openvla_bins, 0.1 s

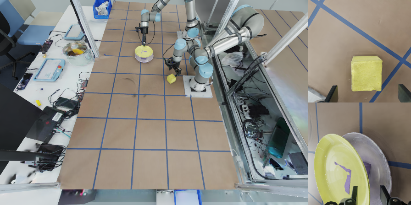R -104 -609 1416, -4 95 30, -3 -30 95, 37. L 171 -267 1203, -5 49 87, -57 -73 38, 87. Camera 1013, 5 -50 -87

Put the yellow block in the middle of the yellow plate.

128 122 126 128 128 128 105 127 131 135 128 128 128 255
